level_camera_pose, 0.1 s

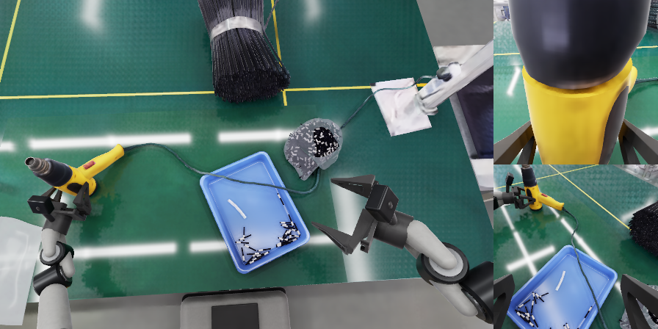R 167 510 99, -81 40 43, 47 0 88, 89. L -460 780 198, 9 16 98, 100 0 -9, 67. Camera 852, 3 95 32, 100 -3 0
R542627275419540543547500588089 L385695299509516598600500491067

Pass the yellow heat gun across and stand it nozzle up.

R542628275419541543547500588090 L385696299509517598600499491026
